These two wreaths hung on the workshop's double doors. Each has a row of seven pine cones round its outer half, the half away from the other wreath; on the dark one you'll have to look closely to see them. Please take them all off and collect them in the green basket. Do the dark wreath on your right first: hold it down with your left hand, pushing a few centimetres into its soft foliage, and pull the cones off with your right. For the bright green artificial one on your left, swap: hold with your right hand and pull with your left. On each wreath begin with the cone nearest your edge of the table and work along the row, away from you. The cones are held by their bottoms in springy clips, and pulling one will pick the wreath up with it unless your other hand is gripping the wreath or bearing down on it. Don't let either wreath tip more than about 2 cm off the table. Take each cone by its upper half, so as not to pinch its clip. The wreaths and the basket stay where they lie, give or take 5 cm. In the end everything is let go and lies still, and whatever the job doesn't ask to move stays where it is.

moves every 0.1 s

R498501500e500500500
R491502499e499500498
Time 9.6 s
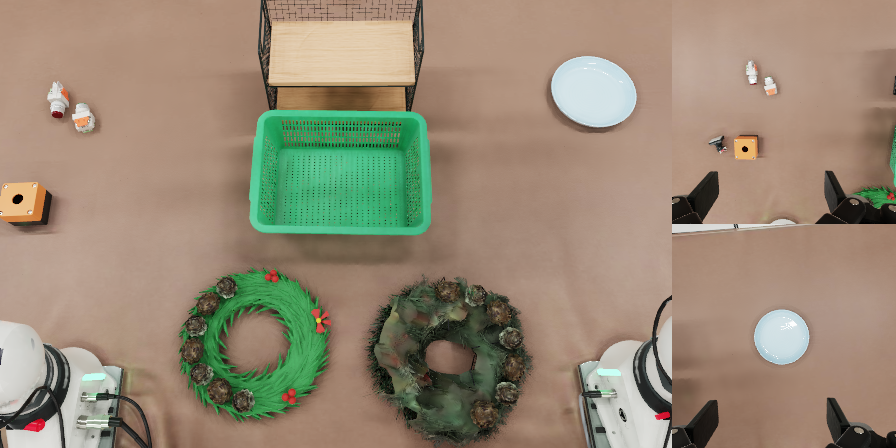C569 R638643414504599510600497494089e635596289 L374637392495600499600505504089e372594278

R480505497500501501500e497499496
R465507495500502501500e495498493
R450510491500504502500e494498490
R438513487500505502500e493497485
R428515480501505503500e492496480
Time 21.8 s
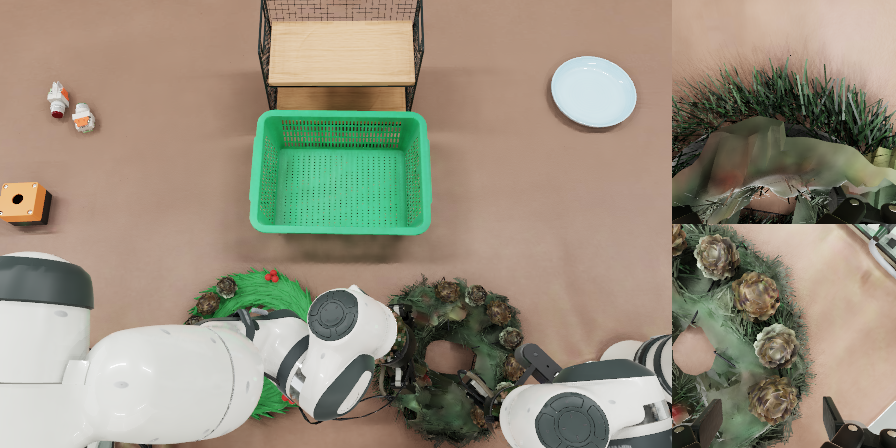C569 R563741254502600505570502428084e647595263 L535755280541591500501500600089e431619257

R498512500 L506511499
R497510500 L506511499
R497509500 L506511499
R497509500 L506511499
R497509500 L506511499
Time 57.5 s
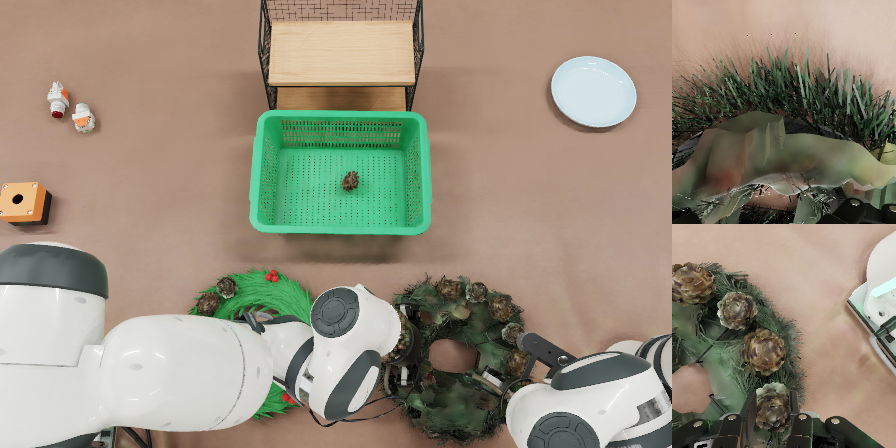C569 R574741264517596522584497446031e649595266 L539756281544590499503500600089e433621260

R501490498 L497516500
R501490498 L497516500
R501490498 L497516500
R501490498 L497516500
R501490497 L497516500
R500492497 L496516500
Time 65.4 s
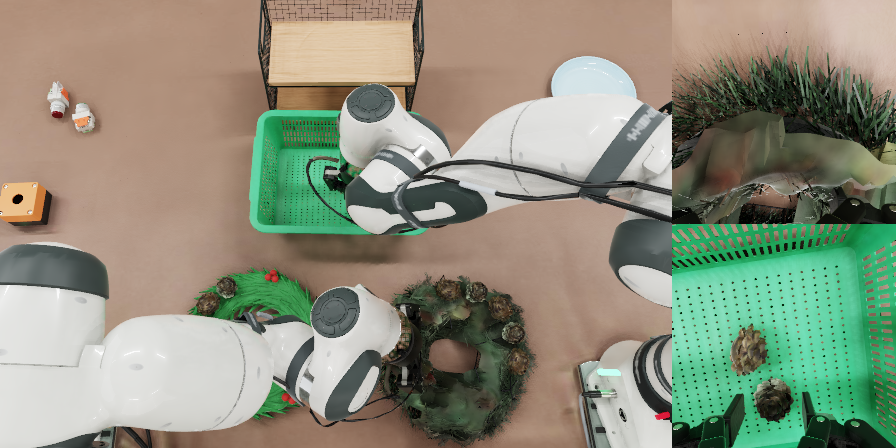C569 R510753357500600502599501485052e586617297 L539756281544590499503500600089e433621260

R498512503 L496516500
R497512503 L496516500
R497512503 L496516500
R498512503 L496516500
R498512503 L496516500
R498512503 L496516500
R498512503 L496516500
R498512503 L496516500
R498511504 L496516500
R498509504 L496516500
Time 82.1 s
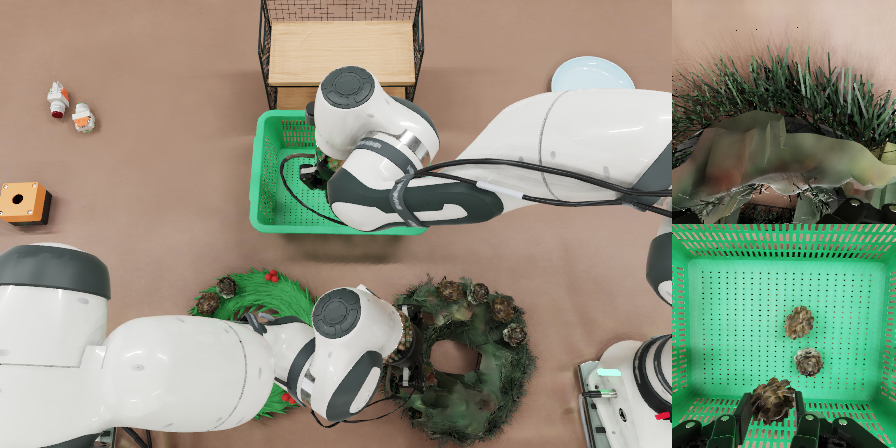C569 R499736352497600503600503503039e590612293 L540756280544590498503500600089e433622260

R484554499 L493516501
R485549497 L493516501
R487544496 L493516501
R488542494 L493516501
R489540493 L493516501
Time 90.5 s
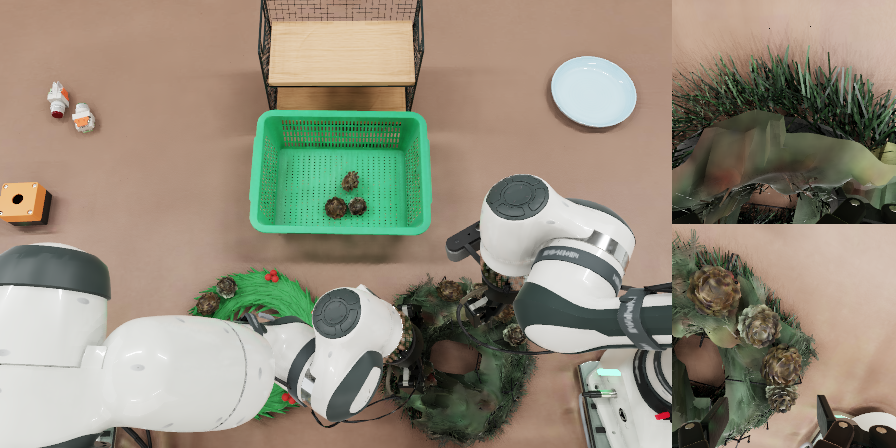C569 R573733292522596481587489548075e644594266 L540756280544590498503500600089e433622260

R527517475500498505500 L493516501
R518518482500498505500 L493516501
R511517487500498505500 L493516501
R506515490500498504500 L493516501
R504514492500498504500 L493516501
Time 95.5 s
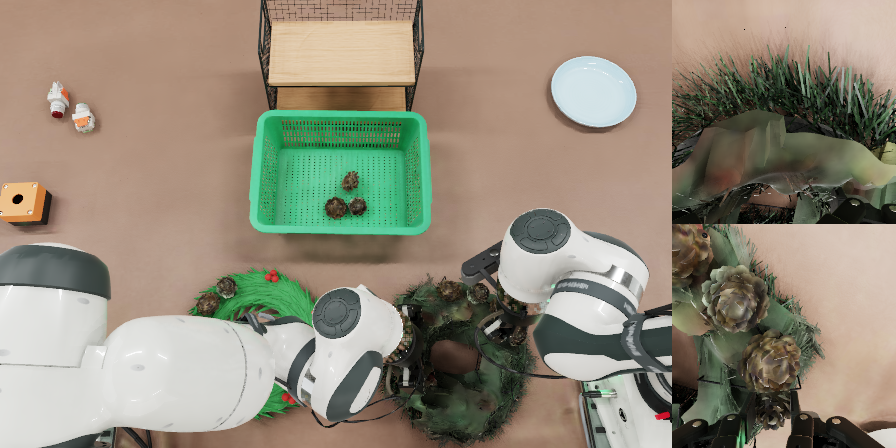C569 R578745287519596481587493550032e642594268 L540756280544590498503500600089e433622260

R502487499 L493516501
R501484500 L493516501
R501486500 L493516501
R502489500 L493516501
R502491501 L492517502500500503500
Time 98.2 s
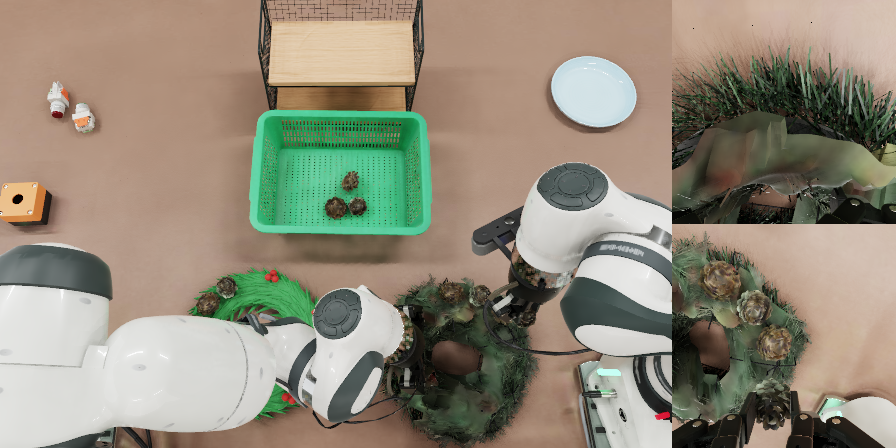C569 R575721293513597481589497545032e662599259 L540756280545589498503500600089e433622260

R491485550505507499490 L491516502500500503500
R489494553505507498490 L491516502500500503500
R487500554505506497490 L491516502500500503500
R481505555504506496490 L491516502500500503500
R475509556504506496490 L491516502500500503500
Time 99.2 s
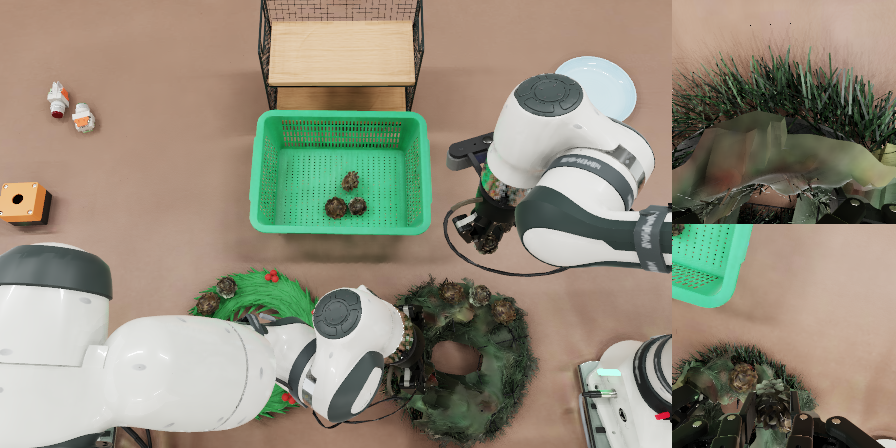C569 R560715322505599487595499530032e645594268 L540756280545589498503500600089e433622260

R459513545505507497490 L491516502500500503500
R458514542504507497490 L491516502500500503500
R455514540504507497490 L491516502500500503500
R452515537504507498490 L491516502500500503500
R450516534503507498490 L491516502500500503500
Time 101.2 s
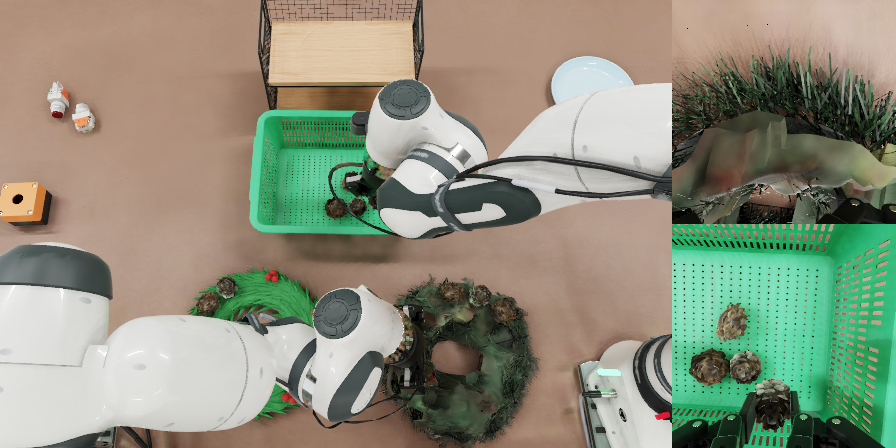C569 R519743352498600503600502505032e597607293 L540756280545589498503500600089e433622260

R489538499 L491516502500500503500
R490536498 L491516502500500503500
R490534498 L491516502500500503500
R491533498 L491516502500500503500
R491530498 L491516502500500503500
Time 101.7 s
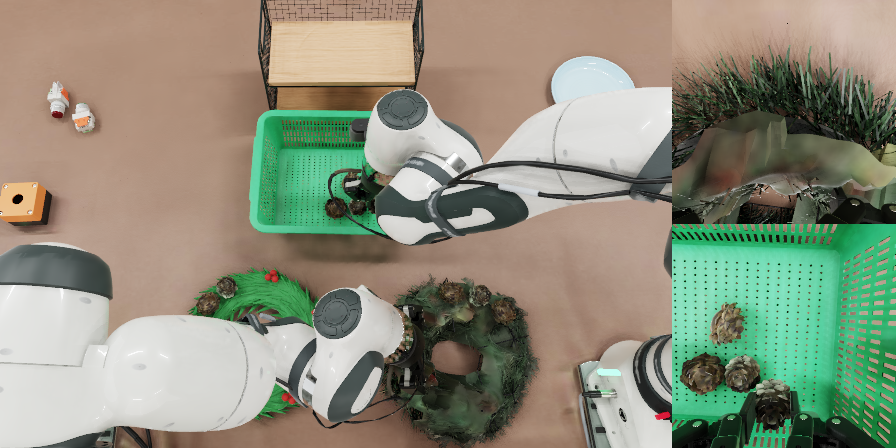C569 R518749352498600503600502504032e595609294 L540756280545589498503500600089e433622260

R493528496498502499520 L491516502500500503500
R496526495497502498520 L491516502500500503500
R497525494497502498520 L491516502500500503500
R497524494497501498514 L491516502500500503500
R496523494497501498500 L491516502500500503500
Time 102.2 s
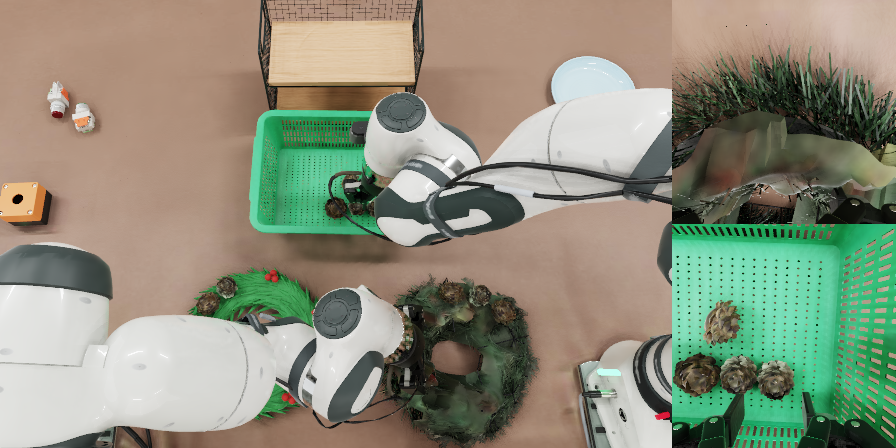C569 R519750352498600503600501504052e594610295 L540756280545589498503500600089e433622260

R496523495497501498500 L491516502500500503500
R495522495498501498500 L491516502500500503500
R495522496498501499500 L491516502500500503500
R495522496 L491516502500500503500
R495522496 L491516502500500503500
R495522496 L491516502500500503500
R495522496 L491516502500500503500
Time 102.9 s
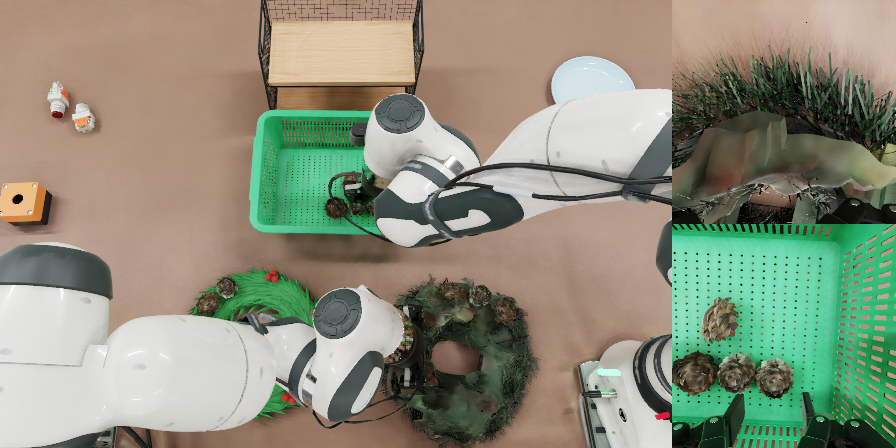C569 R519751351499600502600501504052e593611295 L540756280545589498503500600089e433622260

R495520497 L491516502500500503500
R496516500 L491516502500500503500
R497510502 L490516502500500503500
R499505502 L491516502500500503500
R500501502 L490516502500500503500
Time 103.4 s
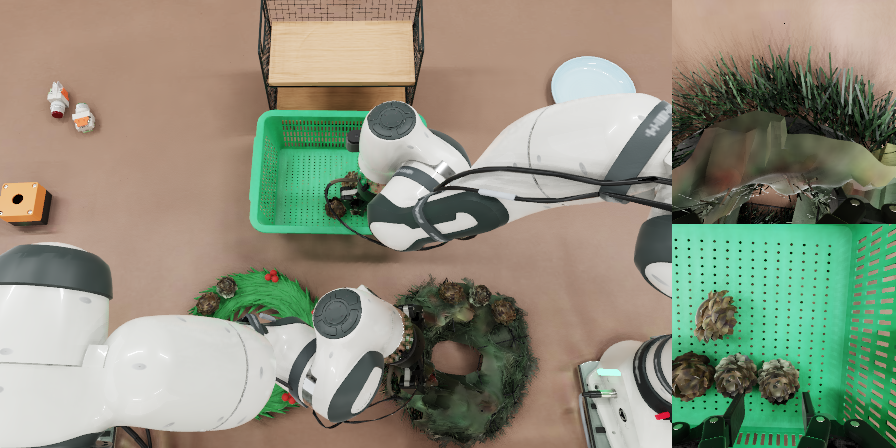C569 R518756351500600501600500504052e590613297 L540756280545589498503500600089e433622260

L490516502500500503500
L490516502500500503500
L490516502500500503500
L490516502500500503500
L490516502500500503500
R501486499 L490516502500500503500
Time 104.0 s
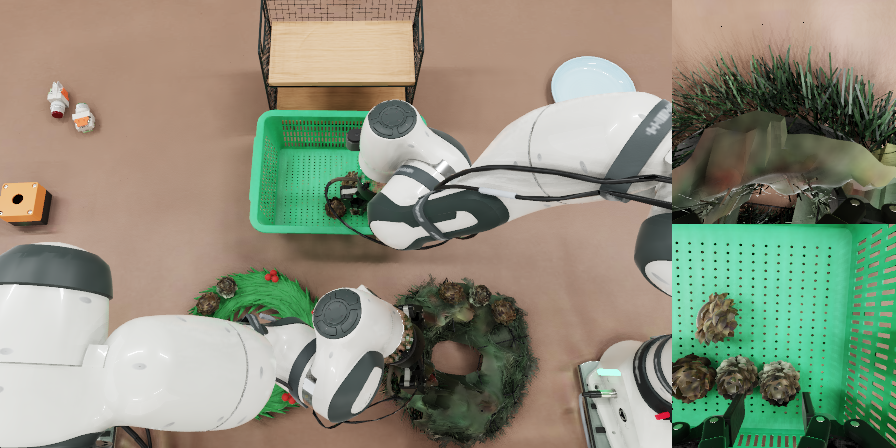C569 R517756351500600501600500503052e591613297 L540756280545589498503500600089e433622260

R501471499499498500500 L490516502500500503500
R504450496499494499500 L490516502500500503500
R508431492498490498500 L490516502500500503500
R517421486497486498500 L490516502500500504500
R525418481497483498500 L490516502500500504500
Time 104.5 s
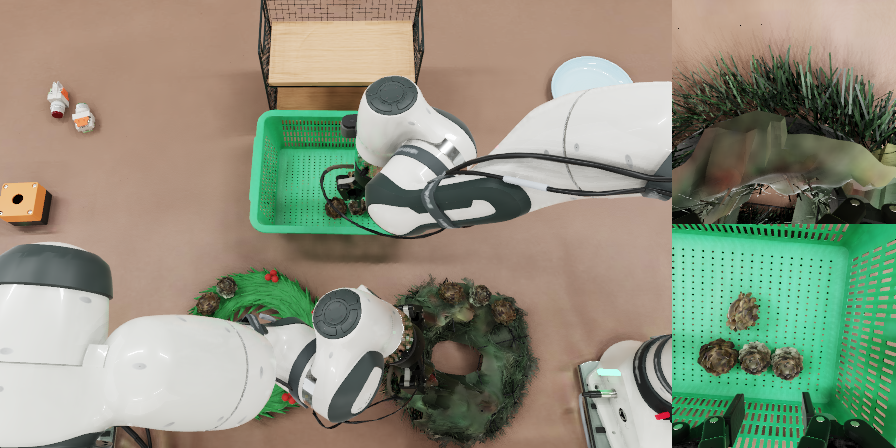C569 R516739350499600498600501510052e598607293 L540756280545589498503500600089e433622260

R538429471497481497505 L490516502500500504500
R549442462498480497505 L490516502500500504500
R555464457499481497508 L490516502500500504500
R556480457499483497500 L490516502500500504500
R555491459500484496500 L490516502500500504500
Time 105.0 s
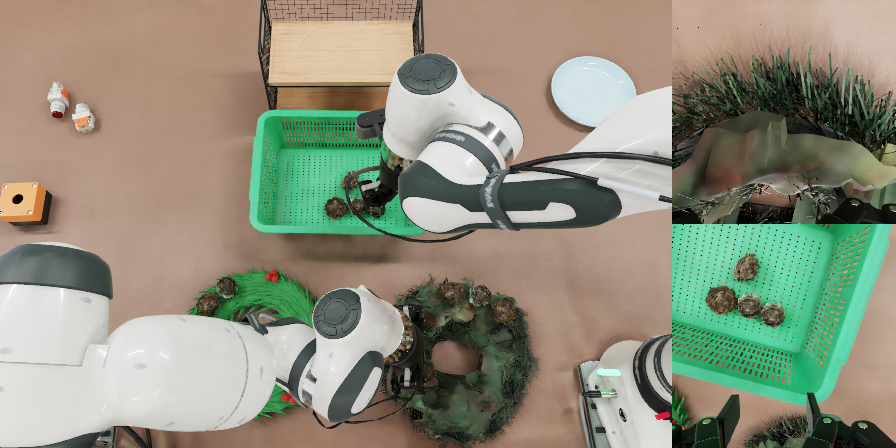C569 R527722338501600493596501528059e614598284 L540756280545589498503500600089e433622260

R554497461500484496500 L490516502500500504500
R552500463500484497500 L490516502500500504500
R551500464500484497500 L490516502500500504500
R550499464500484498508 L490516502500500504500
R549499463500484498508 L490516502500500504500
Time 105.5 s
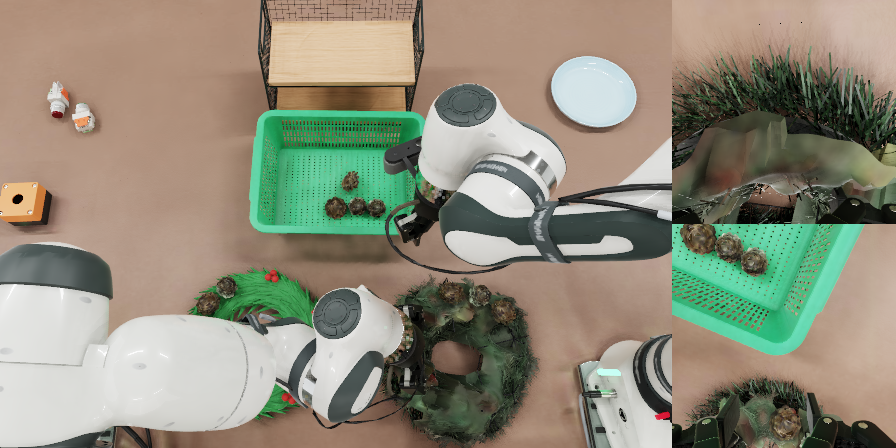C569 R541724325505599490591500542063e625595277 L541756280545589498503500600089e433622260

R548498462500484499508 L490516502500500504500
R547498461500484499505 L490516502500500504500
R547499460501484499500 L490516502500500504500
R547499461501484499500 L490516502500500504500
R547501461501484499500 L490516502500500504500
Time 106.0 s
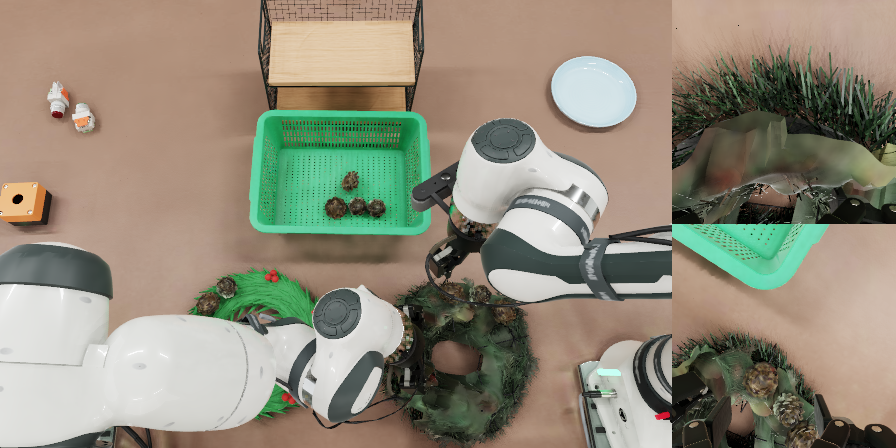C569 R554726312507599489583500555072e636594270 L541756280545589498503500600089e433622260

R547502462500485499500 L490516502500500504500
R546503463500485499500 L490516502500500504500
R544509465500486499505 L490516502500500504500
R539514469501487500505 L490516502500500504500
R534516474501488500505 L490516502500500504500
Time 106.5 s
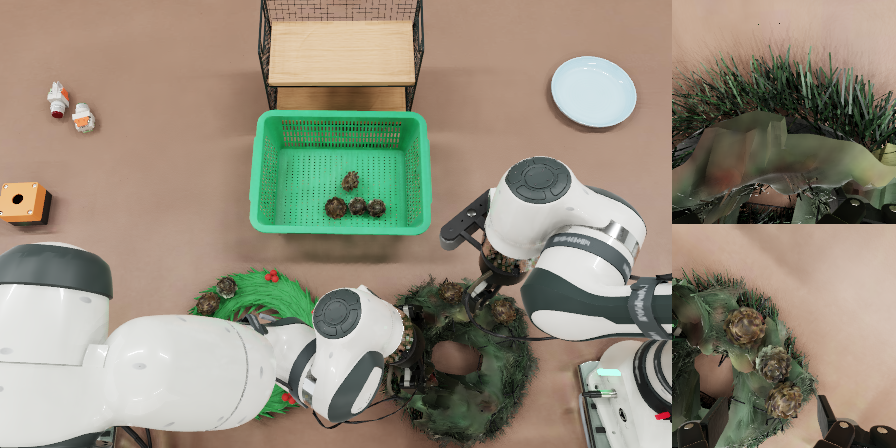C569 R567730301511599487576500565076e646594265 L541756280545589498503500600089e433622260

R527515480502489501500 L490516502500500504500
R519515487502491501500 L490516502500500504500
R513514492502493501500 L490516502500500504500
R509513496502494501500 L490516502500500504500
R507512497502495501500 L490516502500500504500
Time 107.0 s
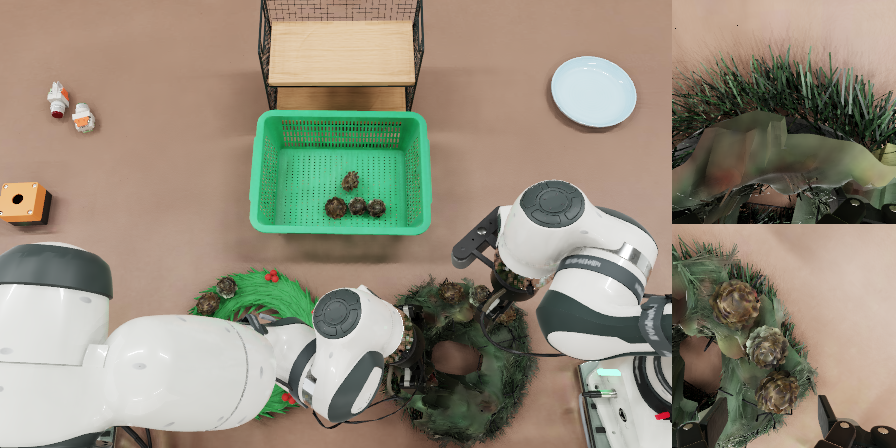C569 R572736297510599488574501568077e648595265 L541756280545589498503500600089e433622260

R505512498501495500500 L490516502500500504500
R505513498501495499500 L490516502500500504500
R505514498501495499500 L490516502500500504500
R505515498500495499500 L490516502500500504500
R505513497500495499500 L490516502500500504500
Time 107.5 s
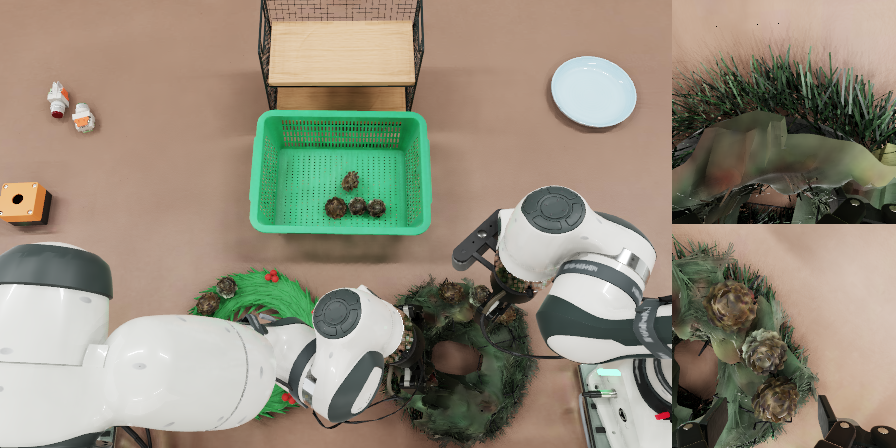C569 R572739297509599489574501567077e646594266 L541756280545589498503500600089e433622260

R505510497500495499500 L490516502500500504500
R504507497500495499500 L490516502500500504500
R504505497500495499500 L490516502500500504500
R504503497500495500500 L490516502500500504500
R503503497500495500500 L490516502500500504500
R504503497500495500500 L490516502500500504500
R504503497500495500500 L490516502500500504500
R504503497500495499500 L490516502500500504500
R504503497500495499500 L490516502500500504500
R504503497500495499500 L490516502500500504500
R504503497500495499500 L490516502500500504500
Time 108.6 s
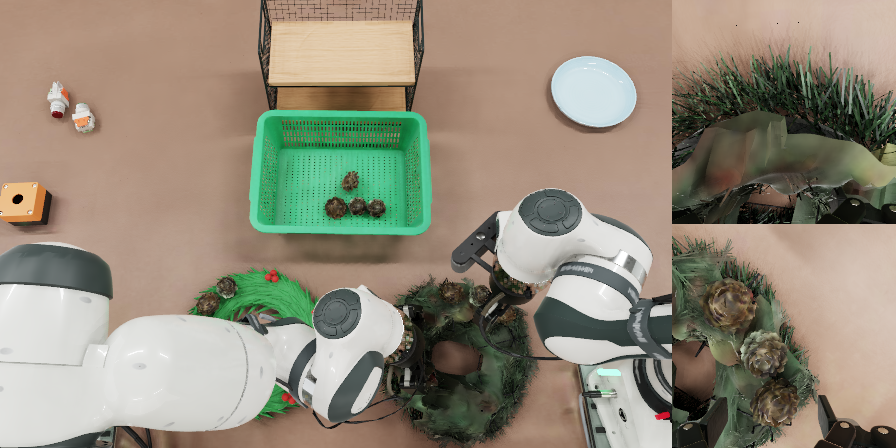C569 R572740297510599489573500568077e644594266 L541756280545589498503500600089e433622260

R504503498500495499500 L490516502500500504500
R504503498500496499500 L490516502500500504500
R504503499 L490516502500500504500
R504502500 L490516502500500504500
R504502501 L490516502500500504500
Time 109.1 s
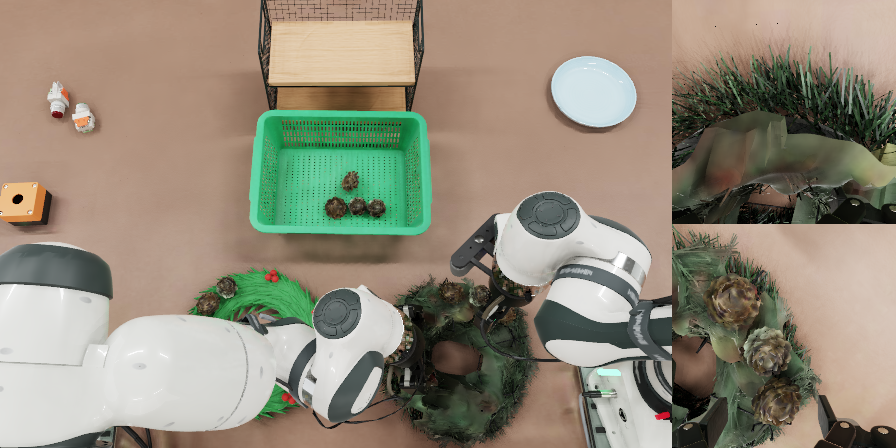C569 R572740296511599489572500570077e644594267 L541756280545589498503500600089e433622260

R504502501 L490516502500500504500
R506503501500498500477 L490516502500500504500
R508505501500498500477 L490516502500500504500
R508505501501498500460 L490516502500500504500
R506504501501499500460 L490516502500500504500
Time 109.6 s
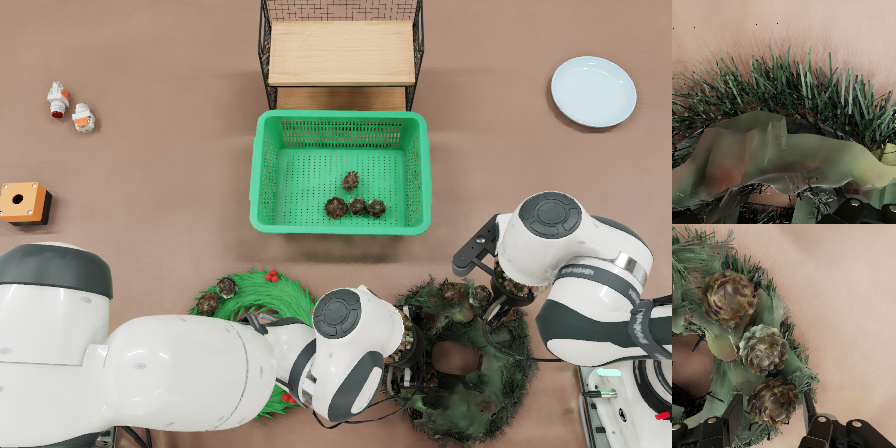C569 R573741296511599489571500570047e644594267 L541756280545589498503500600089e433622260

R504503501501499500460 L490516502500500504500
R503502501501499500461 L490516502500500504500
R503501501501499500464 L490516502500500504500
R503501501501499500464 L490516502500500504500
R503501501501499500464 L490516502500500504500
R503501501 L490516502500500504500
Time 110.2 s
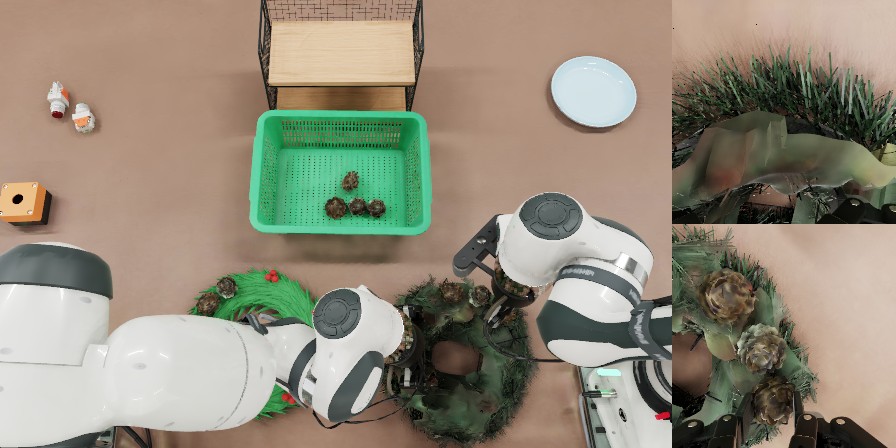C569 R573741296511599489571500570037e644594267 L541756280545589498503500600089e433622260

R503501501 L490516502500500504500
R503501501 L490516502500500504500
R503501501 L490516502500500504500
R503497500 L490516502500500504500
R503493499 L490516502500500504500
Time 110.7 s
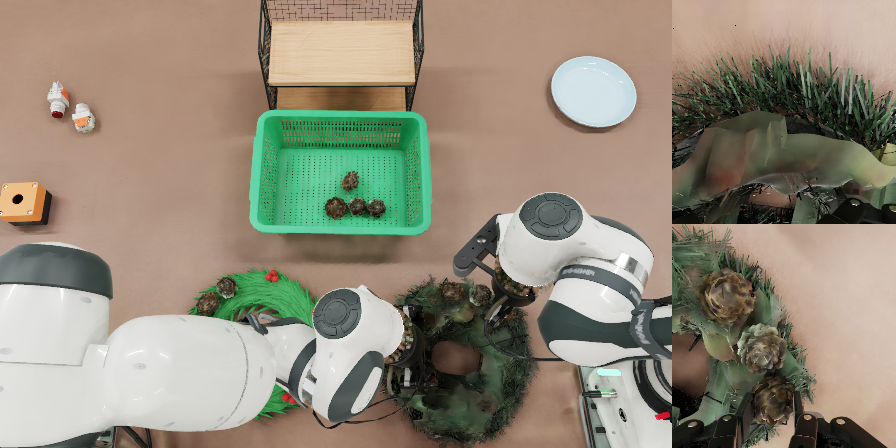C569 R574741297511599490570500571037e645594267 L541756280545589498503500600089e433622260

R503489498 L490516502500500504500
R504485498 L490516502500500504500
R504485498 L490516502500500504500
R503486498 L490516502500500504500
R503487498 L490516502500500504500
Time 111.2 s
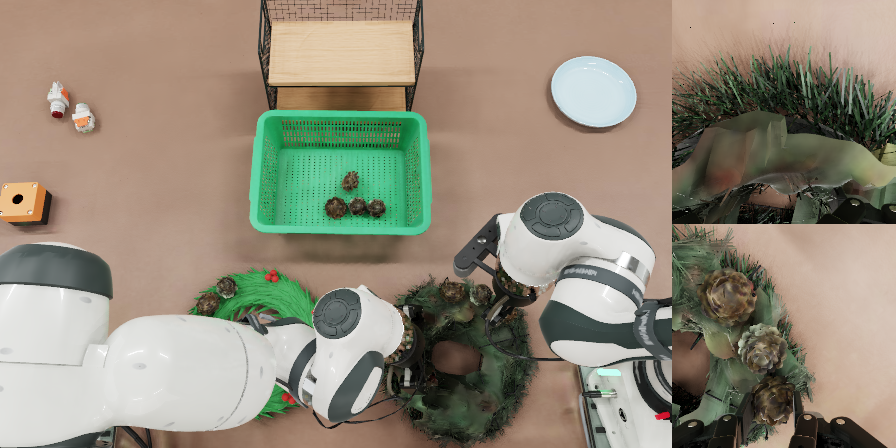C569 R574741297511599490570499572037e646594267 L541756280545589498503500600089e434622260

R503488499 L490516502500500504500
R503488499 L490516502500500504500
R503488499 L490516502500500504500
R503488499 L490516502500500504500
R503488499 L490516502500500504500
R503489499 L490517502500500504500
R502491500 L489517502500500504500
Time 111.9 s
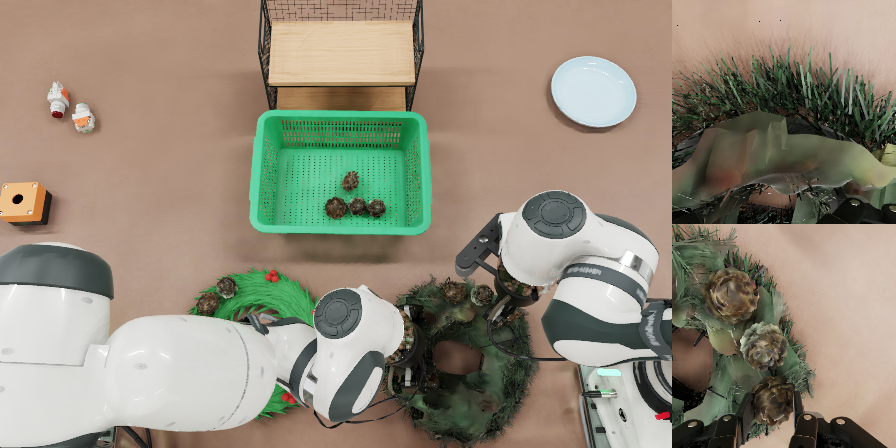C569 R574739296512599489570500571037e648595266 L541756280545589498503500600089e434622260

R502494500 L489516502500500504500
R500498500 L489516502500500504500
L489516502500500504500
R499502501 L489516502500500504500
R499502501 L489516502500500504500
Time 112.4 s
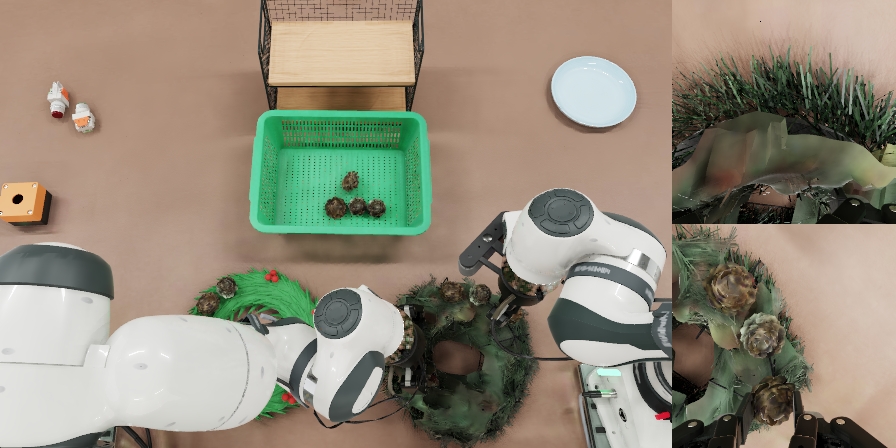C569 R575737296511599489570500571037e651595265 L541756280545589498503500600089e434622260

R498502501 L489516502500500504500
R498502501 L489516502500500504500
R498502501 L489516502500500504500
R498502501 L489516502500500504500
R498502501 L489516502500500504500
R498502501 L489516502500500504500
R497487503 L489516502500500504500
R495473505 L489516502500500504500
R485461518501499501490 L489516502500500504500
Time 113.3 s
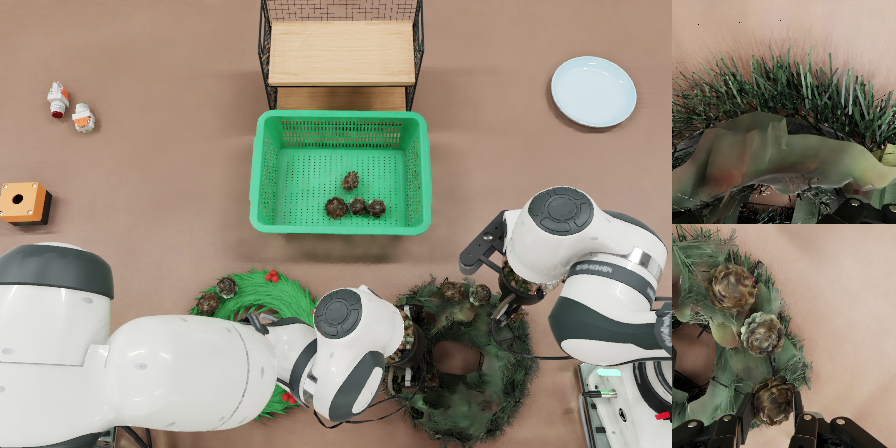C569 R575735297511599489570499571037e652595264 L541756280545589498503500600089e434622260

R475452531502499502490 L489516502500500504500
R469460540502499503490 L489516502500500504500
R468471544 L489516502500500504500
R470484542500497500490 L489516502500500504500
R470495543499496499490 L489516502500500504500
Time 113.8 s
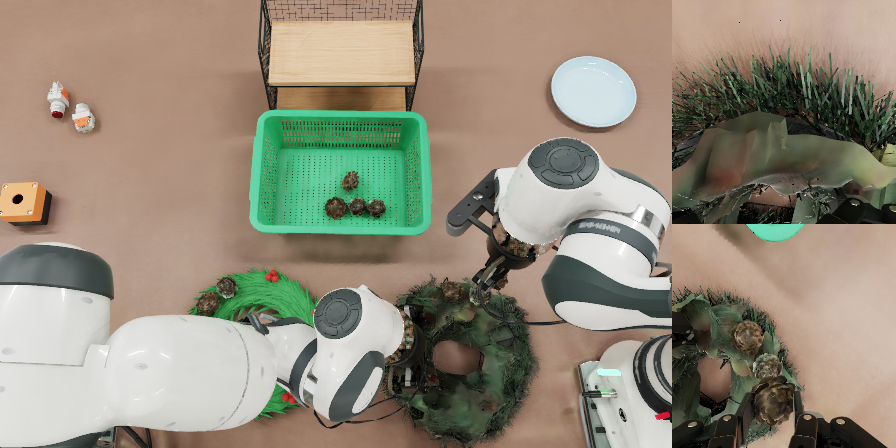C569 R565720309505600494571501570037e654596264 L541756280545589498503500600089e434622260

R467502544499496498490 L489516502500500504500
R466506545499496497490 L489516502500500504500
R464508547499495497490 L489516502500500504500
R462509548500495498490 L489516502500500504500
R462510548500495499490 L489516502500500504500
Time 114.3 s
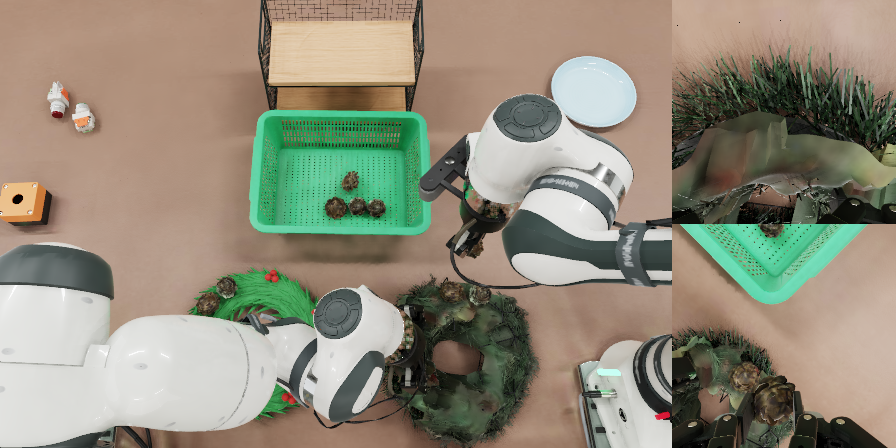C569 R555718322505600494570501572037e642594271 L541756280545589498503500600089e434622260

R461510548500495499490 L489516502500500504500
R461510548500495499490 L489516502500500504500
R461510547500496500490 L489516502500500504500
R460510546500496500490 L489516502500500504500
R460511545499496500490 L489516502500500504500
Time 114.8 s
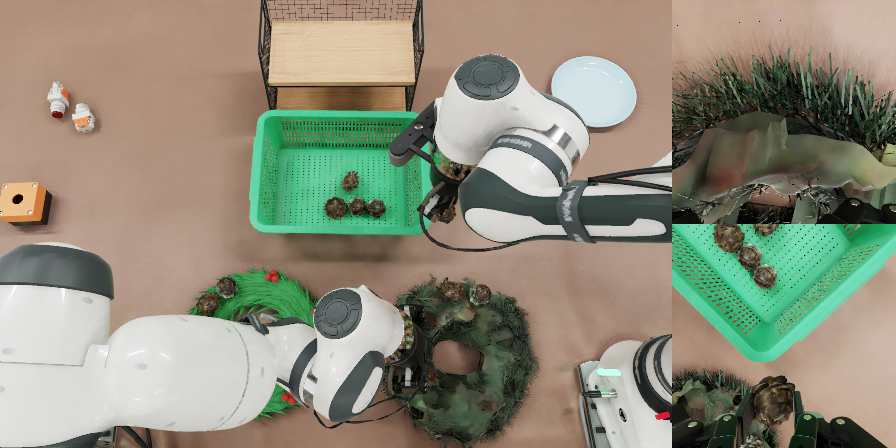C569 R544717337504600498568499573037e628595278 L541756280545589498503500600089e434622260

R459511544499496501490 L489516502500500504500
R458514543498496501490 L489516502500500504500
R458517542498496501490 L489516502500500504500
R458520540497496501490 L489516502500500504500
R459529538497496501490 L489516502500500504500
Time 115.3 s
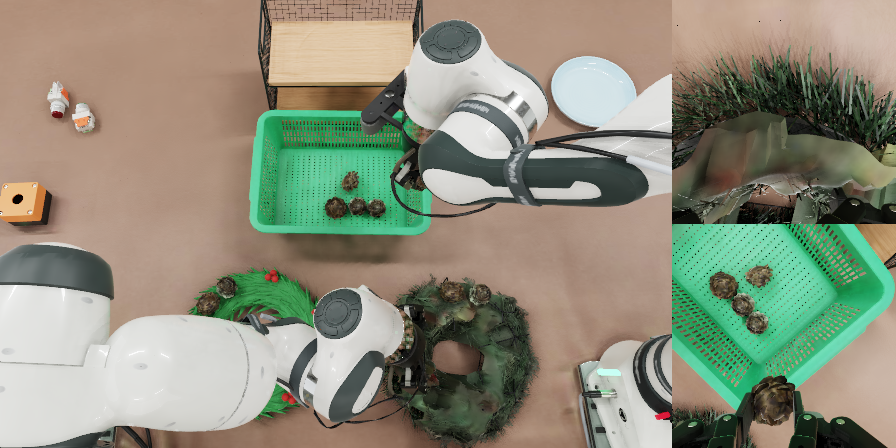C569 R534717352503600501566497575037e616598285 L541756280545589498503500600089e434622260

R460537536497496501490 L489516502500500504500
R462543534497497501490 L489516502500500504500
R464550530498497503490 L489516501500500504500
R466555527499497504490 L489516502500500504500
R468558523499496504490 L489516502500500504500
